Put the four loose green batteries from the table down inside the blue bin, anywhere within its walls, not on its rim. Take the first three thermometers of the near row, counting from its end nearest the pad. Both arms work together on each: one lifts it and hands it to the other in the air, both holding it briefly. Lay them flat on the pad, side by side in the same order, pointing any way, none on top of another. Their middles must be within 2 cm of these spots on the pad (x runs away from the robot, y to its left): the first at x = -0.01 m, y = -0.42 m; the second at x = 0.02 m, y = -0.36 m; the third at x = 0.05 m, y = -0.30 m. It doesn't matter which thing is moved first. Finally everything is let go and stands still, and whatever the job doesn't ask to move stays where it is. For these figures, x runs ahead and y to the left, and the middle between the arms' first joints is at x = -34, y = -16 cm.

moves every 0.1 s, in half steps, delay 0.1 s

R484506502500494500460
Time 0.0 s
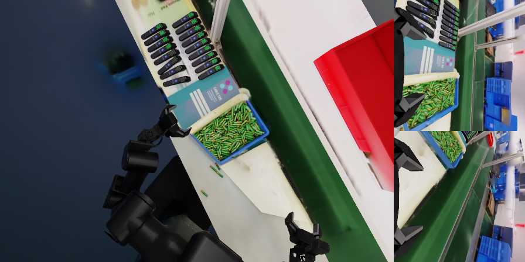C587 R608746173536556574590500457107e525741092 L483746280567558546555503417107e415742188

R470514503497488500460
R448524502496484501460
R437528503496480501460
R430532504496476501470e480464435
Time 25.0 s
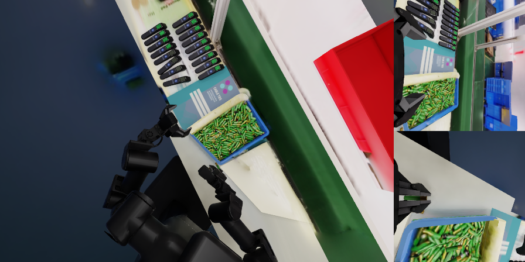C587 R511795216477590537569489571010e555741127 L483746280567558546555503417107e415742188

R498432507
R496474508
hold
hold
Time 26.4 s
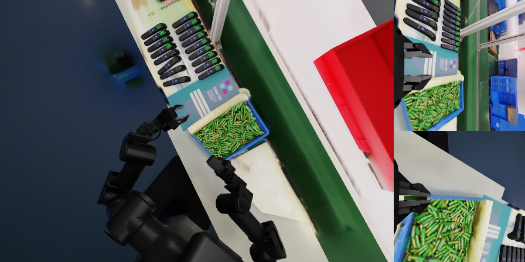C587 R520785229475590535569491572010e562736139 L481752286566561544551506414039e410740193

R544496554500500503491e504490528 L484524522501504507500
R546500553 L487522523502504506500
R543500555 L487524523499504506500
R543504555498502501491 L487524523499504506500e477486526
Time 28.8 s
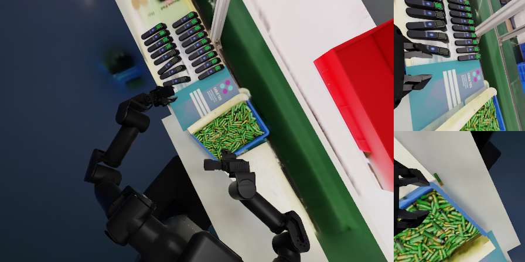C587 R526787230486598512500488599055e578716155 L466780313556576532531517406038e401731217

R486500465498464484500 L488518527501504507500
R486498468498464484500 L488518527501504507500
R483498468498464484500 L486516528501506504500
R480498468498464484500 L487514525501506504500
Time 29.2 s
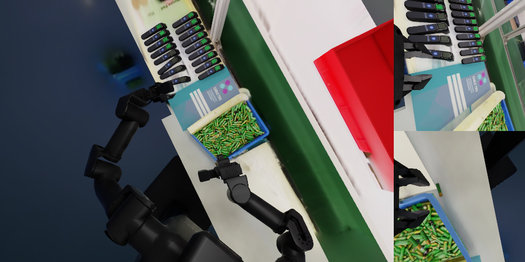C587 R523787223494600508474491596055e580712157 L463783318553579531527519406038e402729222

R481498466498462484500 L485516527501504507500
R483498468498462484500 L488514527501504507500
R484502472499464486500 L486512528499504506500
R483508475499466486500e491498512 L485512529501504507500
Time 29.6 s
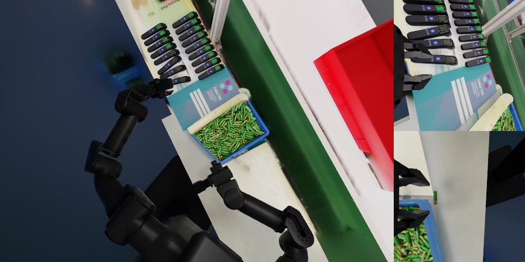C587 R519787216504600506449497586055e580709161 L460787323551581529524520405038e403727227

R492516483498480491500e490512503 L488508524501504504500
R493524491499494498500 L495504516
R498524497 L497504510500502503500
R496520498 L498502507
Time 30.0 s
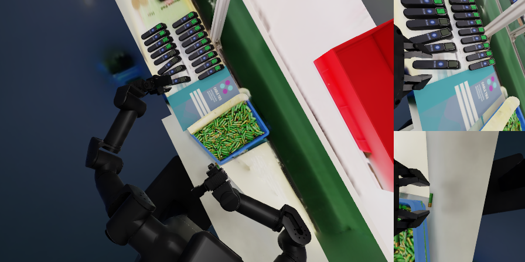C587 R518790213508599506439500579055e579709162 L458789327549582529521521404038e404725231

R496514498 L498500507
R496512498 L496502505
R497512500 L498502504
R497512500e494518489 L498502504500502503500
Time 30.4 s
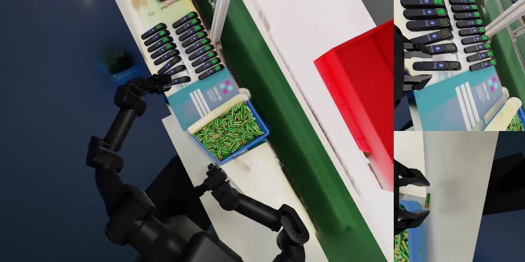C587 R518793213508599506439500579055e578711161 L458789328549583528521521404038e405725232

R496512498e493520488 L496502505
R498510497 L498500504
R502504499
hold
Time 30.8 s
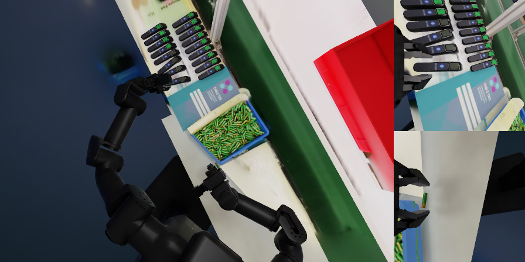C587 R517795213508599506439500579055e577713160 L458789328548583528520521404038e406725233

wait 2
R503504508 L508504504
R507510512 L516508508
R509516515 L524514512502502499500
R507518515 L525520513
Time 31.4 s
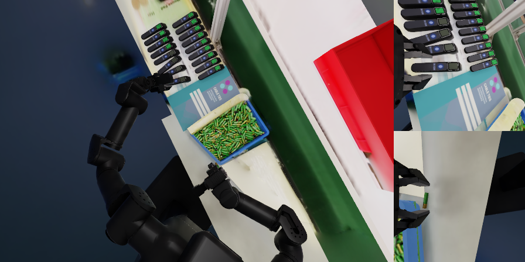C587 R519796214508599506439500579055e577713160 L459791329548583528519521404038e407725235

R503518510 L516526508
R501518507 L510528503
R498518504e491518492 L504526499
R498518501e490520490 L504522499
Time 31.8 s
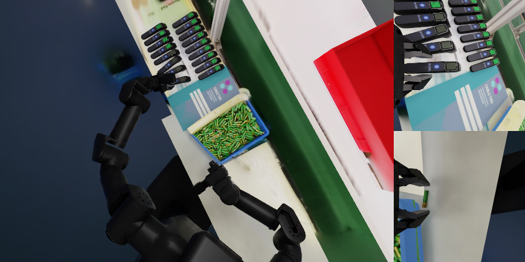C587 R520800216508599507439500579055e576714160 L462795331548583528518521404038e411726236

R499516498 L503516500
R500514500 L503516500
R500512503 L503514500
R498510501 L503512500
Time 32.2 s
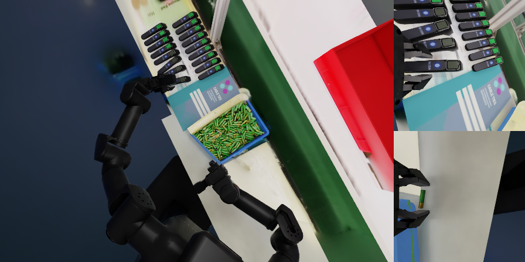C587 R520803216508599506439500579055e574716159 L462799331548583528518521404038e412726237

R497506500500498500460 L503506500500500500461
R496502498500498500460 L502504499500500500461
R496500501500500500460 L502502499500500500470
R496500501500500500460 L502502499500500500470
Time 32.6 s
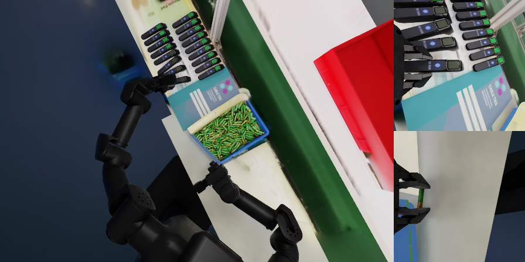C587 R520803216508599506439500579044e574717159 L462800331548583528518521404031e413726237

R497500500500500500460 L502502499500500500470
R499500498500500500460
R495474491 L502474496
R489448483 L503446490
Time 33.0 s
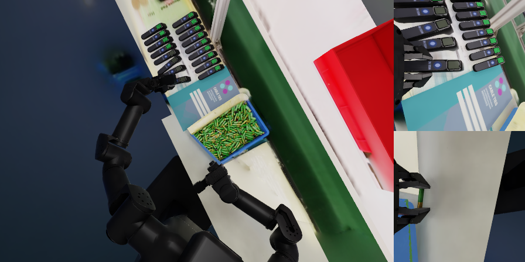C587 R519803216508599506439500579044e574717159 L462799331548583528518521404031e412726237

R494418489e522490486 L501408492
R500402500e524482492 L498390491
R501436504 L499426496
R502476506 L497474500
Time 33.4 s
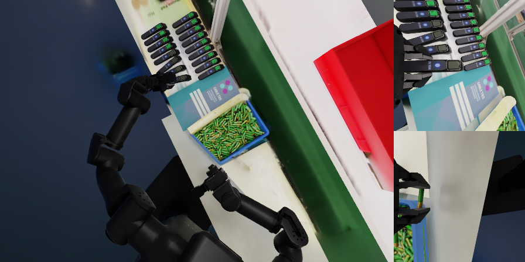C587 R518788213508600506439501579044e577715158 L463783329548583528518521404031e406724235

R506498501 L496500498
R504498502
R504498502
R504498502
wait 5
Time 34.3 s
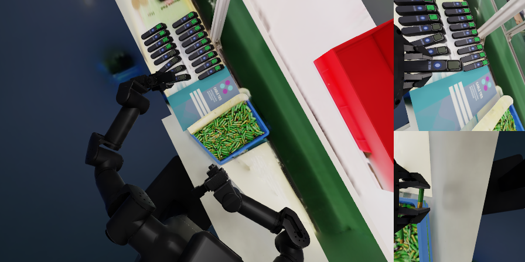C587 R518787214508599506439500579044e578713158 L462781329548583528518521404031e405724234

R505500514 L507500492500504500490
R509500528 L512498483500508500490
R512498549 L519498473500514500490
R515496559 L524498466500518500490
R519496564 L525500463500518500490
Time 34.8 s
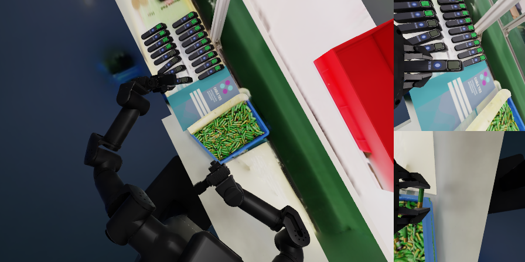C587 R521787220508600505439501579044e577712160 L465781325550583525512521403031e404723233

R517496565 L525500463500518500490
R516498563 L525500463500518500490
R516500563 L525498463500518500490
R517508561 L525498463498518501490
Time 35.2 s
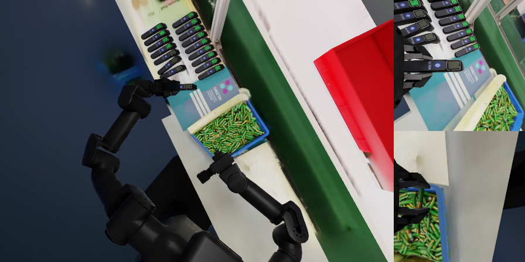C587 R525787232508600505439501579044e574709166 L470780318553583518500521402030e402723232

R515516559 L525498463500518500490
R507518535e475510514 L526498465500518500490
R500516513e484516502 L525500463500518500490
R492514499498500501514 L525498463500518500490
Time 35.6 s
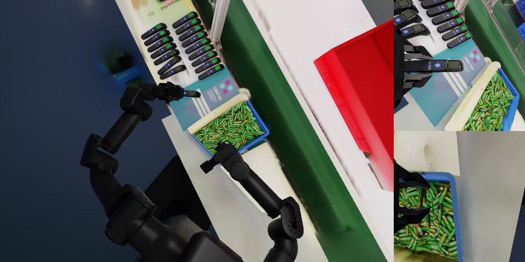C587 R529789241509599506439500579044e570709170 L475779311555583511488521403030e401723232

R492508499498498501512 L523498462500518500490
R492498499501506507511 L525498463500518500490
R493494498501516512500 L525500463500520500490
R496492495502526516500 L525500463500520500490
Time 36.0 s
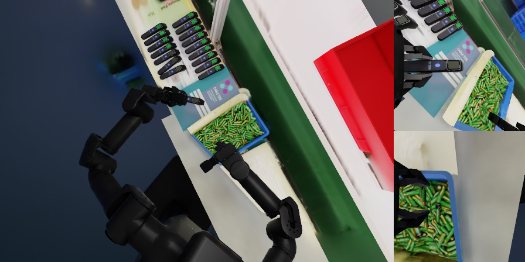C587 R528790241506600506442499582054e570710169 L479779304556583504476521405030e400722231

R495490494503530520500 L525498463500518500490
R495488494504532522500 L526496465500518500490
R495488494504532522500 L526498465500518500490
R492488493503532520500 L526498465501518502490
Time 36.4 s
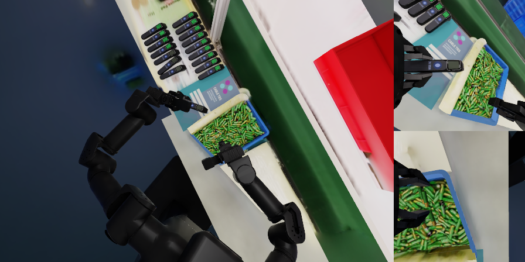C587 R528787240495600508462491592055e573714164 L484778297556583497464521409030e400722232

R494488492502532522500 L526496465501518502490
R492488493503532523500 L526494465502518499490
R496490495504534522500 L526496465502518499490
R495488494503532520500 L526498465500518500490
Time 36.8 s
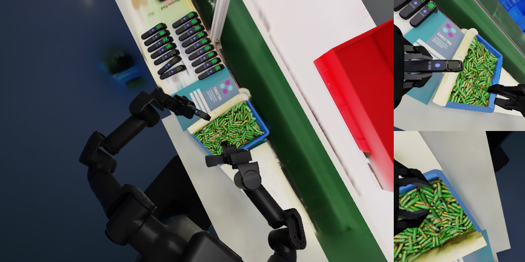C587 R528784240483598513487485598055e574718157 L489778289555583491453521414030e400721233

R494488492503532520500 L526496465500518500490
R494488495504532522500 L527494466500518500490
R494488492503532523500 L527496466500518500490
R495488494502534522500 L527496466502518499490
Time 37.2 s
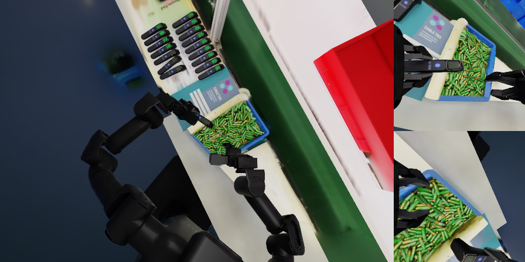C587 R527781239472594520513483598055e574723150 L494777282553583483443520420030e402722234

R496488495503534520500 L526494465502518499490
R494488495503532520500 L527496464500518500490
R495488494503532520500 L527496464500518500490
R494488495504532522500 L529494465500518497490
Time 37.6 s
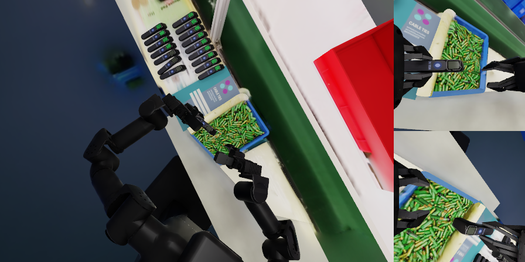C587 R527778238466589530538484591055e571728143 L498776275550583477434520428030e403722235

R495488494503534523500 L529494465500518497490
R496490495502534522500 L527496464502518499490
R493490498503532520500 L529496462502520499490
R487490500504532522500 L527496464500514500490
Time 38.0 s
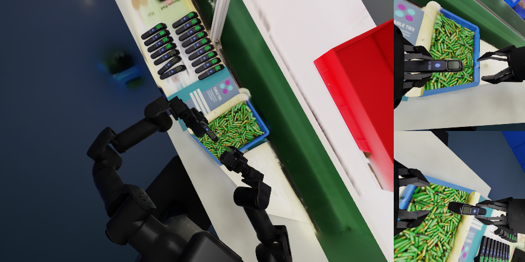C587 R528776238462583540561490579055e566734137 L503776268547583471425521437030e406723236

R488492501503534523500 L529498465500508500490
R484490505503530520500 L530498464
R480488510503524518500 L529498465
R483492508501514512500 L517498477
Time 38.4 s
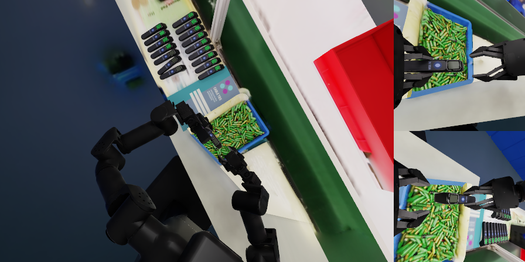C587 R527774239461577551578498563055e557740133 L508775262546584469422521441030e408725236

R483498513501506504500 L512500483
R482502519 L512502486
R480504520 L513502485
R485502517e505494519 L510500487
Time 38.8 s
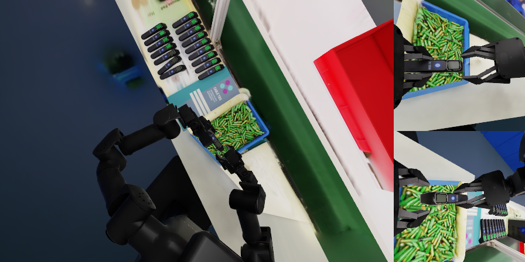C587 R524774241461575553581500559055e553741134 L510775259546583469422521441030e409726235

R487500515e511492517 L508498491
R494500512 L508500491
R495502509 L507500492
R490502510 L507500492
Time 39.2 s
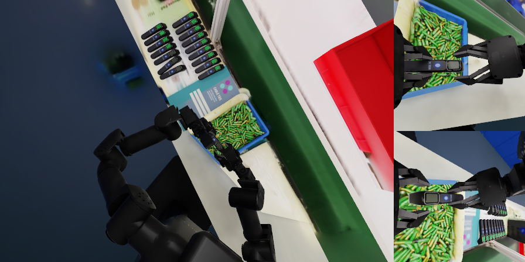C587 R522774244461575553581500559055e554740137 L511775257546583469422521441030e410727235

R491500507 L506500495
R491500507500498500460 L505500496
R492500509500498500460 L503500498
R492498506500500500460 L503500498
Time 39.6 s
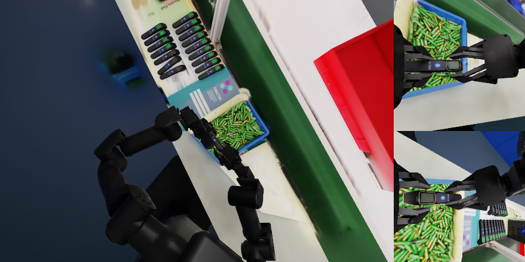C587 R521774245461575553580500559038e553740138 L511775257546583469422521441030e410727234

R494498502503500500468e508496504 L505500496
R494496502503500500468e508496501 L505500496
R494496502502498499468 L504500495
R492496503 L502500496
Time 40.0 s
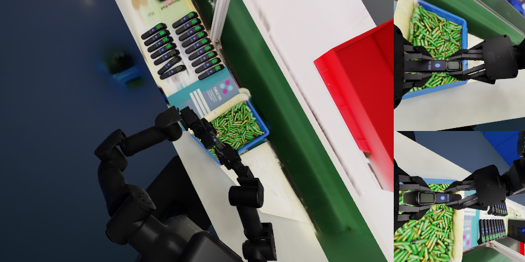C587 R521775245461575553581500559033e554740138 L512775257546584470422521441030e410727234

R492498503
R492496503
R492496503
R492496503 L500500497499502498516
R492496503 L500500497499502498516
R492496503 L500500497500500500514
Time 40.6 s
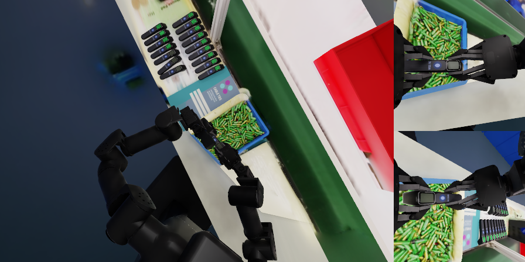C587 R521774245461576553580500559033e554739139 L512775257546583469422521441036e410727234

L498502501501498502505
hold
hold
hold
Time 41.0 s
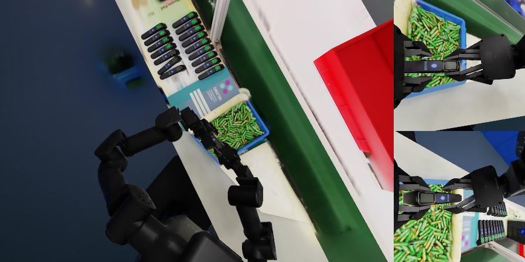C587 R520774246461575553580500560033e554739138 L512775256546583469422521441045e410727234

R511500484 L491492515
R521502471 L482484526
R537506453498508501490 L466484544500492500492
R546506444498518501490 L459486555500486500492
R547508440498528501490 L454500558501480502494
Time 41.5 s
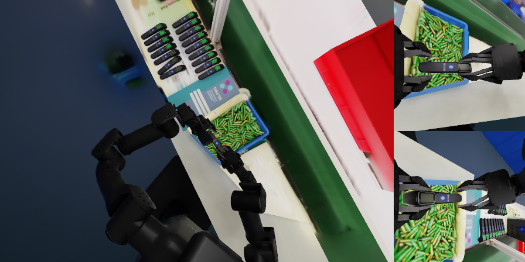C587 R525774240463575555582499557033e555740132 L508772262547583470424521438041e408725235

R546510439498534501490 L453508557501476502500
R543512439497536502490 L450512554501472502500
R542512437497538502490 L452512555500472500500
R543510439498538501490 L452512552498474501500
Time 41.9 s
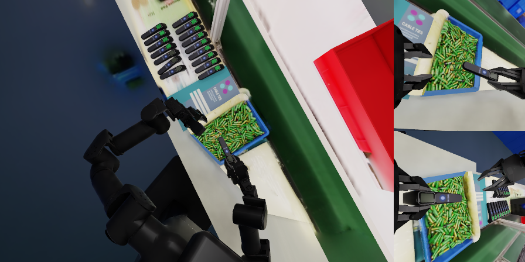C587 R535775229477575562593499536033e549743119 L500773273552583479436522427038e402723233

R541510438498536501490 L450512556500472503500
R542510437497536502490 L452510555501472502500
R542510437498538504490 L452512555500472500500
R542510437500538503490 L452512552498472501500
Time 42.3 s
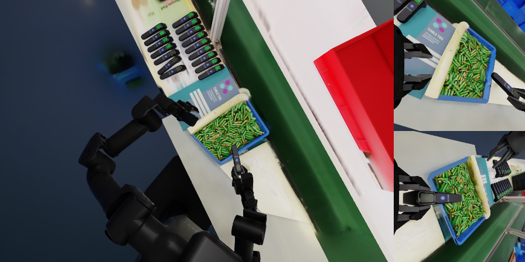C587 R544775217494575566599499511033e538745107 L490775284555583489451522416038e399722230

R541512438500538503490 L453512554498472501500
R542512437497536502490 L455510553500474500500
R542510437497536502490e435486465 L453510554500474500500
R543510439498538501490 L453510554500472500500
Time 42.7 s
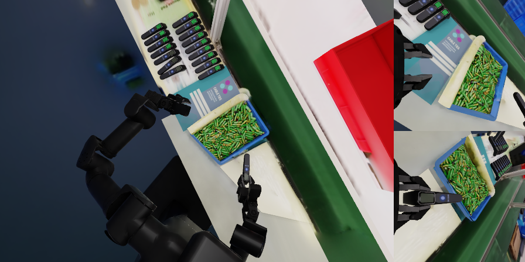C587 R554777206511575565599499485033e523743099 L481778295555583499467521408038e397722228

R542510437500538503490 L454510556500472500500
R541510435498538504490 L455510553499472498500
R544510436497538502490e442480484 L456510554499472498500
R545510437498536501490e453480486 L457508556500474500500
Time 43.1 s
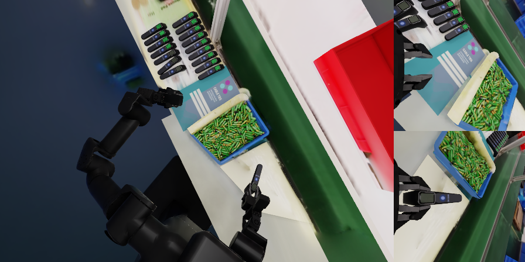C587 R562778195527575560591500459033e510740095 L472780306555583510486521403038e398723227

R547510436498534501490 L457506556500474500500
R544514436498534501490 L456508557500472500500
R545516434497534500490 L457510556502472499500
R543524439497538500490 L457512556502472499500
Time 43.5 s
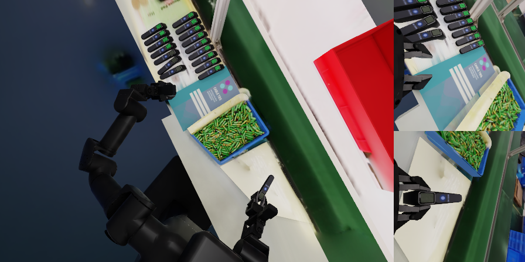C587 R571779183540575552579501439033e504736091 L463783316552583520504521402038e399724228

R538532445497540500490 L456514554500472500500
R525546458496534501490 L461514551500474500500
R515548471497528502490 L469512544502480499500
R507544479498522501490 L474510535500484497500
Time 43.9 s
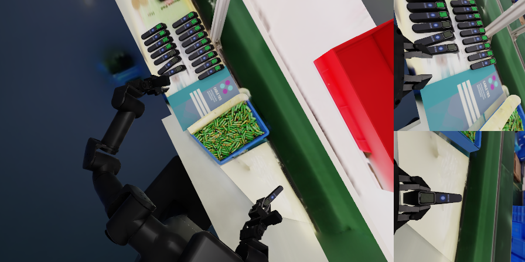C587 R578785175553575540560500420033e502734088 L455786326547583529522521405038e402725230

R505526486498512501490 L488502520499490498500
R495526494e522498480 L491502517500492500500
R499526496e533498474 L489504519500492500500
R501526494 L488508517500492500500
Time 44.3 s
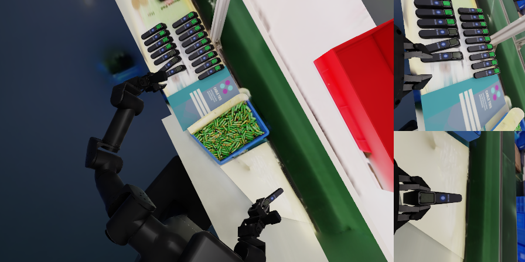C587 R579790173555576535554501416033e504734086 L451787331545583532529521406038e404725232

R500520497 L491504515500492500500
R500516497e530498480 L493504511500494500500
R500514497e540498474 L495502509500494500500
R502514496 L495504509
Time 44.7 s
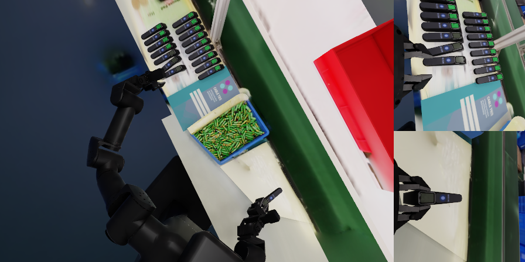C587 R579794173555576535554500416033e508734083 L449789333543583534533521408038e406725233

R499514498 L495504509500496500500
R499514498e532498483 L495502509502496499500
R500510500e541496478 L498500507
R502506496 L498500504
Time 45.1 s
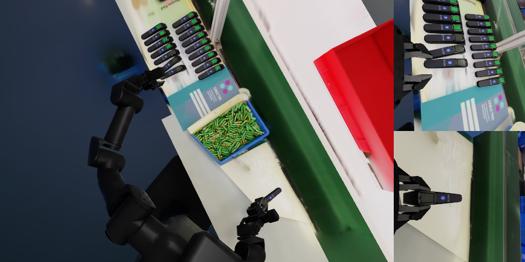C587 R579796173555576535553500416033e513733080 L448790335543583536535521409038e406725233

hold
hold
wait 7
R500500500500500500514 L513498507
R500500500500500500513 L527498515
